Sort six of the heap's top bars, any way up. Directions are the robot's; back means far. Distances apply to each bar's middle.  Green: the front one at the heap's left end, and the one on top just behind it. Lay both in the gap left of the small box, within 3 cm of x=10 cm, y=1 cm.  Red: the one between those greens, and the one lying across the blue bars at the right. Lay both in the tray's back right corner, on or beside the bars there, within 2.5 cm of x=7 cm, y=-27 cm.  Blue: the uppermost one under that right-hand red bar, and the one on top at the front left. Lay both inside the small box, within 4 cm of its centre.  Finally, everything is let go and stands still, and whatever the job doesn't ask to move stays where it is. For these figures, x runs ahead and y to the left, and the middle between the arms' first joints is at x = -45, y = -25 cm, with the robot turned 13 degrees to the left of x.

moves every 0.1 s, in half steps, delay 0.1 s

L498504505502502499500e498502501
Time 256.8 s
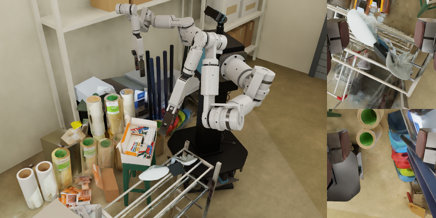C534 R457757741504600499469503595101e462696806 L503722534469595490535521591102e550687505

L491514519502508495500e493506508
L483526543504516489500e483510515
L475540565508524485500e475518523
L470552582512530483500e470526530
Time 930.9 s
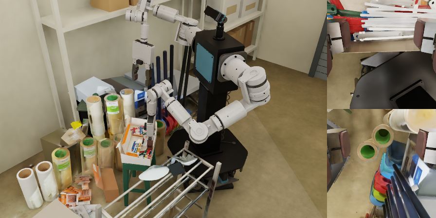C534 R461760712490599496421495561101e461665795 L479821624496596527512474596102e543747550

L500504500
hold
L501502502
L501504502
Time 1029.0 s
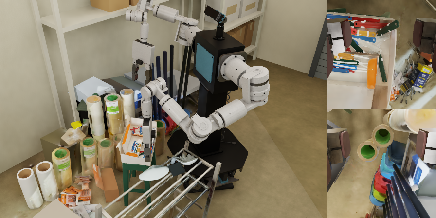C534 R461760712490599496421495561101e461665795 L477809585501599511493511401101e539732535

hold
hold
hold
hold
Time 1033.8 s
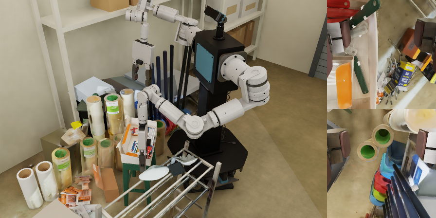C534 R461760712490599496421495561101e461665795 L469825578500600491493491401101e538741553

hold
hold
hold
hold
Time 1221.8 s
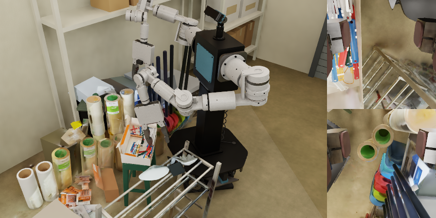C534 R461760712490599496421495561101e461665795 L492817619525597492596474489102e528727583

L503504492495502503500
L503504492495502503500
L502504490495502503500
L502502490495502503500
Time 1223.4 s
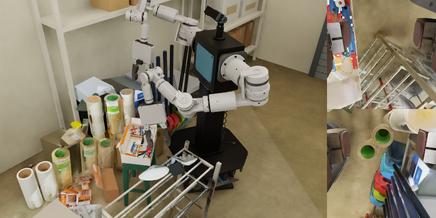C534 R461760712490599496421495561101e461665795 L493819613519596481597479488100e531731586

L504502500498502501500
L503502496
L501502497498500501500
hold
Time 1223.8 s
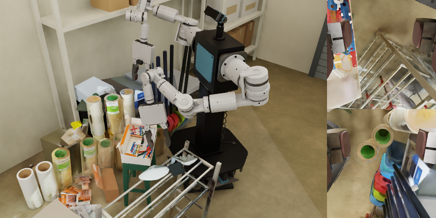C534 R461760712490599496421495561101e461665795 L493819613518596479597479488100e532733587

hold
hold
hold
hold
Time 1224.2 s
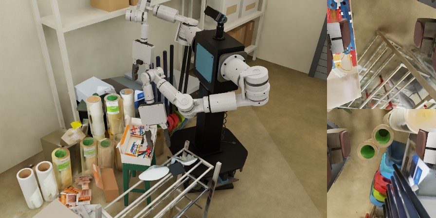C534 R461760712490599496421495561101e461665795 L493819613518596479597479488101e532733587

hold
hold
hold
hold
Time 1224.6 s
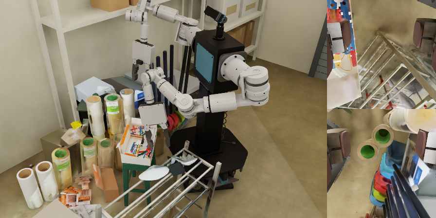C534 R461760712490599496421495561101e461665795 L493819613518596479597479488100e532733587

hold
hold
hold
hold
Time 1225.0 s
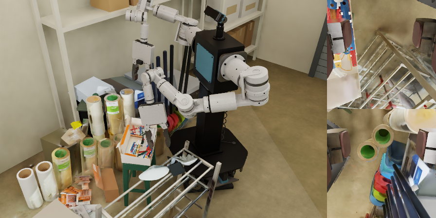C534 R461760712490599496421495561101e461665795 L493819613518596479597479488100e532733587

hold
hold
hold
hold
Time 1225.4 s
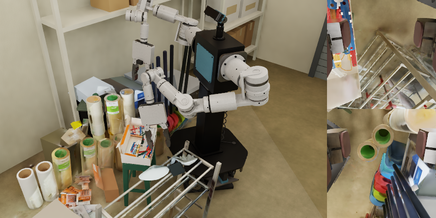C534 R461760712490599496421495561101e461665795 L493819613518596479597479488102e532733587

hold
hold
hold
hold
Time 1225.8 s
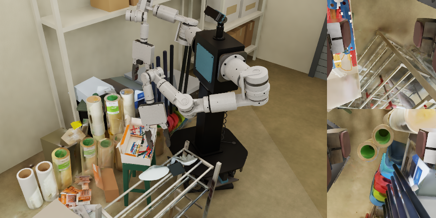C534 R461760712490599496421495561101e461665795 L493819613518596479597479488100e532733587

hold
hold
hold
hold
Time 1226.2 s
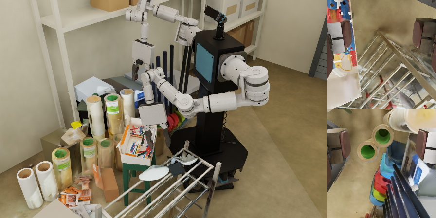C534 R461760712490599496421495561101e461665795 L493819613518596479597479488100e532733587

hold
hold
hold
hold
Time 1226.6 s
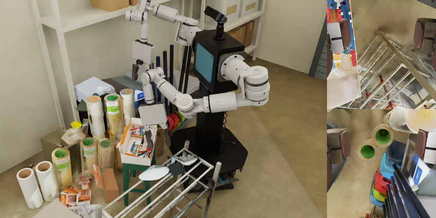C534 R461760712490599496421495561101e461665795 L493819613518596479597479488101e532733587

hold
hold
hold
hold
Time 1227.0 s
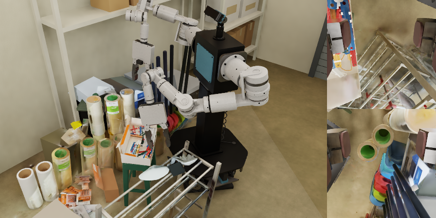C534 R461760712490599496421495561101e461665795 L493819613518596479597479488100e532733587

hold
hold
hold
hold
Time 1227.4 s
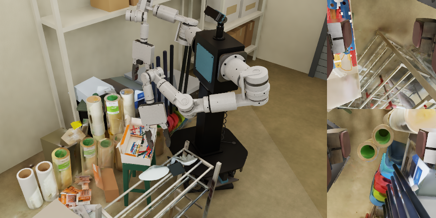C534 R461760712490599496421495561101e461665795 L493819613518596479597479488100e532733587

hold
hold
hold
hold
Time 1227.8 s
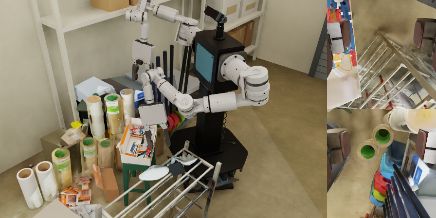C534 R461760712490599496421495561101e461665795 L493819613518596479597479488102e532733587

hold
hold
hold
hold
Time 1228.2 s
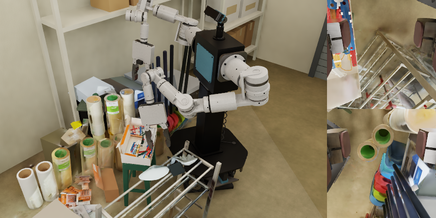C534 R461760712490599496421495561101e461665795 L493819613518596479597479488101e532733587

hold
hold
hold
hold
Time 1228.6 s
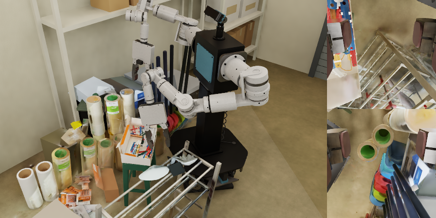C534 R461760712490599496421495561101e461665795 L493819613518596479597479488100e532733587

hold
hold
hold
hold
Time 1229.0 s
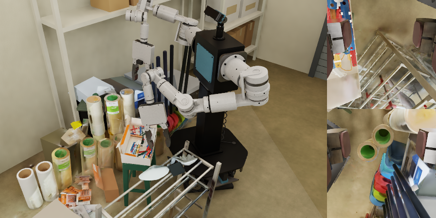C534 R461760712490599496421495561101e461665795 L493819613518596479597479488101e532733587

L500502500
L501504502
L501504502
L501504502
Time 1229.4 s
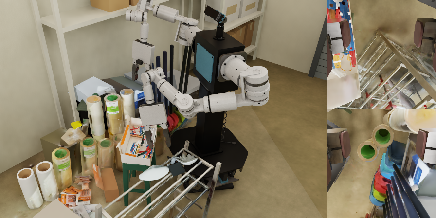C534 R461760712490599496421495561101e461665795 L493819613518596479597479488101e532733587

L501506502
L501506502
L501504502
L501504502
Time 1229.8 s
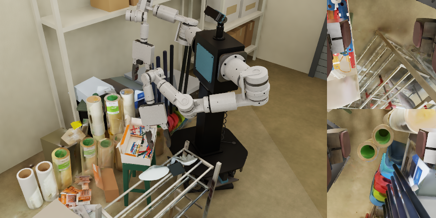C534 R461760712490599496421495561101e461665795 L494820613518596478597479488100e532734587

hold
L500504500
L500504500
L500506500
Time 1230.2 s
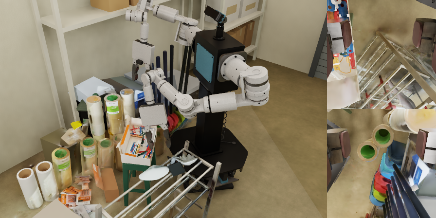C534 R461760712490599496421495561101e461665795 L494821613518596478597479489100e533734588

hold
hold
L500504500
L500504500
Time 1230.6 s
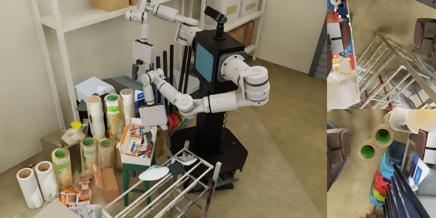C534 R461760712490599496421495561101e461665795 L494822613518596478597479489102e533734588

L500504500
L500504500
L500504500
L500504500
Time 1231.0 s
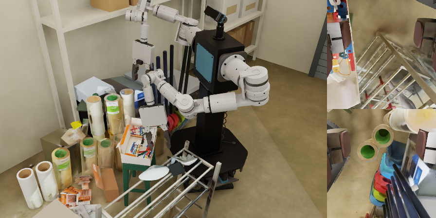C534 R461760712490599496421495561101e461665795 L494823613518596478597479489100e533734588

L500506500
L500504500
L500504500
L500500500
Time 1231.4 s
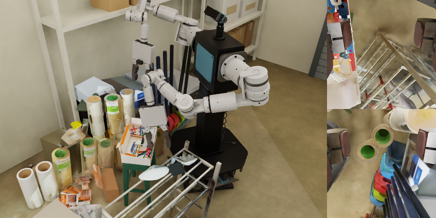C534 R461760712490599496421495561101e461665795 L493823613518596478597479489101e533734588

hold
L500498500
L500496500
L500496500
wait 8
L499500498
L498502496
L497500495
L499500494
L500500496
L500500496
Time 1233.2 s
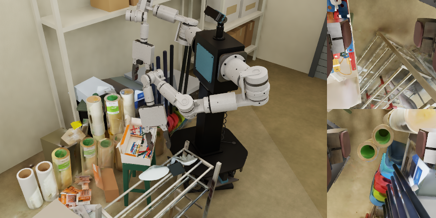C534 R461760712490599496421495561101e461665795 L493823612518596478597479488101e533734587

L497500495
L497500495e505508506
L499500494e505508506
L503504496
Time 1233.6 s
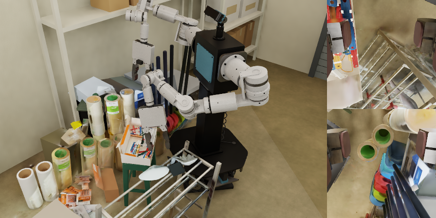C534 R461760712490599496421495561101e461665795 L492822611518596478597480489101e533735587

L500504496
hold
L500500496
L500500496
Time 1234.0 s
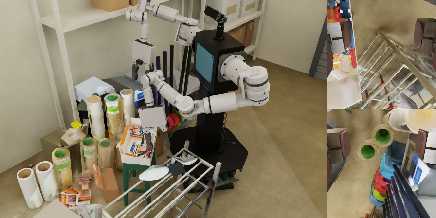C534 R461760712490599496421495561101e461665795 L493823611518596478597479488101e534735587

L500500496
L500500496
hold
hold
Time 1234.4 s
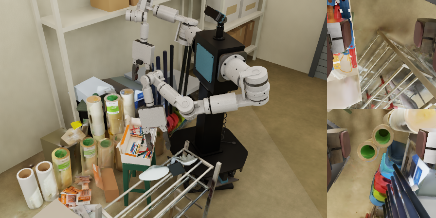C534 R461760712490599496421495561101e461665795 L493823610518596479597479488101e534736587

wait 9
L501498502
L500496504
L500498504
L502498504
hold
L499498503
L500498504
L501500506
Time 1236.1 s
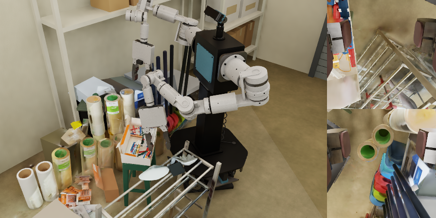C534 R461760712490599496421495561101e461665795 L493822610518596478597479488101e534736587

L500500504
L500500504
L501500506
L501500506
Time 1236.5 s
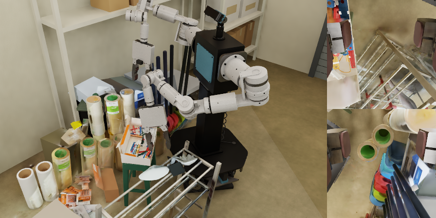C534 R461760712490599496421495561101e461665795 L493822611518596478597479488101e534735588

L500500504
L500500504
L501500506
L500500504
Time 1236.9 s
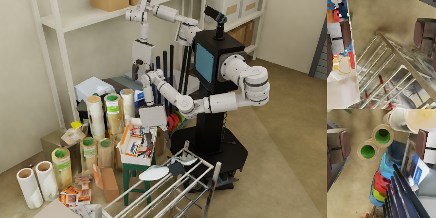C534 R461760712490599496421495561101e461665795 L493822612518596478597479489101e533735588

L500500504
hold
L499498503
L500498504
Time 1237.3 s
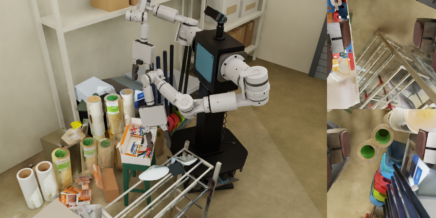C534 R461760712490599496421495561101e461665795 L494822613519596478597479489101e533734588

L500500504
L500500504
L500500504
L498500505
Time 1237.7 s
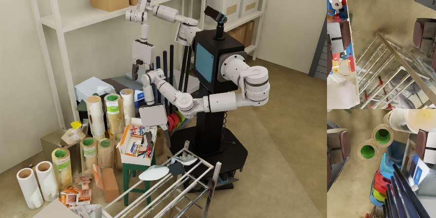C534 R461760712490599496421495561101e461665795 L494822614519596478597479489101e532733587

L498500505
L499498503e500500500
L499498503
L500500504
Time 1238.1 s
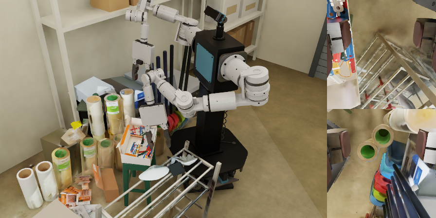C534 R461760712490599496421495561101e461665795 L494822615519596478597479489101e531731587

L499500503
L500500504
L500500504
L497498504
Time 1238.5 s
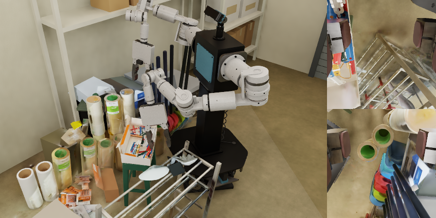C534 R461760712490599496421495561101e461665795 L494822616519596478597479489101e530730586

L498498505
L498498505e499498498
Le500500500
L500500500
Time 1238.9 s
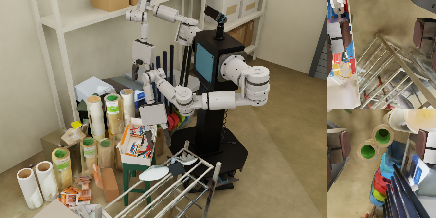C534 R461760712490599496421495561101e461665795 L494822616519596478597479490101e529727585

hold
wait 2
L498498501
L496498502
L494498501
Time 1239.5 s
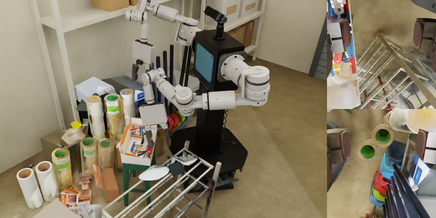C534 R461760712490599496421495561101e461665795 L494822616519596478597479490101e528727585

L496498500
L496498500
L496498502
L496498502
